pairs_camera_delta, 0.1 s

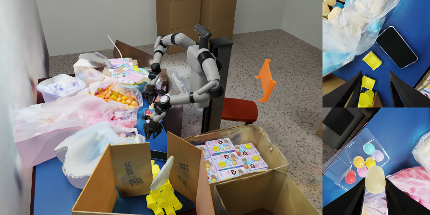R -70 -30 2044, -1 95 30, -48 26 -84, 31. L -64 182 1736, -20 85 49, 82 -12 55, 44. Camera 1296, 0 -83 -56

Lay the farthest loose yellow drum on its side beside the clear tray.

R: position x=+7 y=+6 z=+2 rotation rx=+2.8 ry=+4.6 rz=+2.9 grip=-6 | L: position x=+1 y=+24 z=-25 rotation rx=-7.0 ry=+0.2 rz=-2.9 grip=+1
